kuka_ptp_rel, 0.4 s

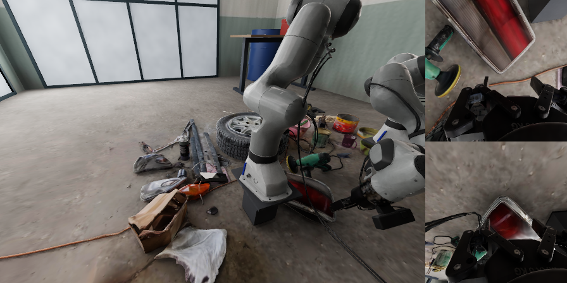R joints 88 69 40 -72 -59 105 150, -222 189 155, 38 -8 -92, 11 99 -4, 87. L joints -84 23 31 -159 -63 153 20, 184 253 153, -29 3 -96, 16 99 -1, 88. Camera -492 829 740, 81 -28 -51, -33 -94 0

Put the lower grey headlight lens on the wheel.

R: GRIP(87.6)
L: PTP_REL {A1 4.72, A2 0.70, A3 0.11, A4 0.81, A5 10.04, A6 0.27, A7 -3.51}
L: GRIP(87.2)
